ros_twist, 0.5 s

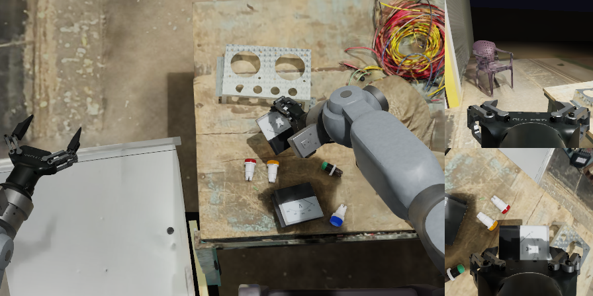R 605 -245 116, 28 33 -90, 69 59 43, 91. L 539 210 210, 95 -17 -26, -18 -98 1, 102. Camera 142 -161 1227, 34 3 -94, 10 -100 0

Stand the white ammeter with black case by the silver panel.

right_twist: {linear: {x: 0.062, y: -0.026, z: -0.099}, angular: {x: 0.15, y: 0.47, z: -1.14}}
right_gripper: {position: 0.050}
left_twist: {linear: {x: 0.000, y: 0.000, z: 0.000}, angular: {x: 0.00, y: 0.00, z: 0.00}}
left_gripper: {position: 0.102}
